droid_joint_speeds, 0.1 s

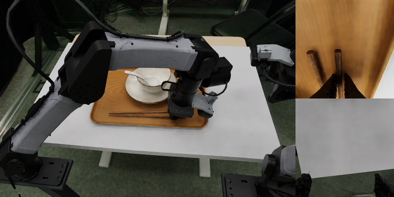R joints -14 79 66 -80 -15 -97, 215 -316 149, 3 27 -96, 99 -13 -1, 70. L joints -64 142 122 -80 -5 23, 205 -75 16, 0 20 -98, -100 -4 -1, 12. Camera -167 -67 560, 62 12 -78, 11 -99 -6

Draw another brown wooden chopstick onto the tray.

[0.00, 0.00, 0.00, 0.00, 0.00, 0.00, 0.25, 0.00, -0.04, 0.15, -0.18, 0.00, 0.00, 0.89]
